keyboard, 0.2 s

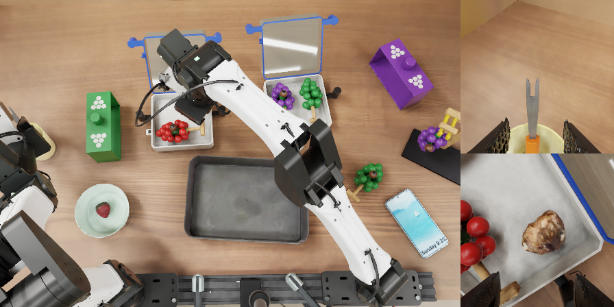R -78 827 373, -12 99 12, 54 -4 84, 49. L -461 765 302, -44 45 78, 87 -1 49, 41. Camera 902, -1 95 30, 100 1 0

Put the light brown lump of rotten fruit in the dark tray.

L> x1
